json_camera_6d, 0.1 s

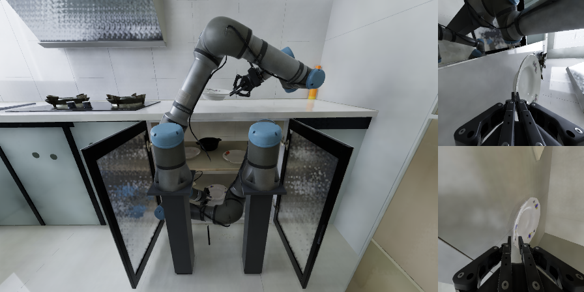R -73 398 1207, 43 38 82, 23 -92 31, 20. L 67 -280 847, -80 41 43, -52 -84 -18, 4. Camera 146, -1 -93 -38
{"right": {"position": [-0.073, 0.398, 1.207], "rotation": [-0.874, -0.061, 0.482, 0.234, -0.922, 0.308], "gripper": 0.020}, "left": {"position": [0.067, -0.280, 0.847], "rotation": [-0.289, 0.367, -0.884, -0.521, -0.835, -0.176], "gripper": 0.004}}

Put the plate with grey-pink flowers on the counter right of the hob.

{"right": {"position": [-0.073, 0.398, 1.207], "rotation": [-0.873, -0.061, 0.483, 0.235, -0.922, 0.308], "gripper": 0.020}, "left": {"position": [0.023, -0.302, 0.905], "rotation": [-0.141, 0.378, -0.915, -0.569, -0.787, -0.238], "gripper": 0.000}}
